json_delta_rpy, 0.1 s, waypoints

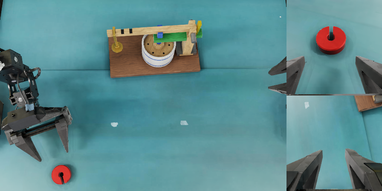R 54 -271 210, 10 60 -79, 99 -17 0, 25. L -82 230 40, -82 -29 -50, -34 94 0, 64. Camera -157 4 837, 27 0 -96, 0 -100 0

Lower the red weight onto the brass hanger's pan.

{"right": {"position": {"x": -0.4, "y": 0.2, "z": 0.1}, "rotation": {"roll": -0.3, "pitch": 0.0, "yaw": 0.4}, "grip": 0.40}, "left": {"position": {"x": -25.5, "y": -9.3, "z": -15.1}, "rotation": {"roll": 0.3, "pitch": 0.0, "yaw": -0.3}, "grip": 1.00}}
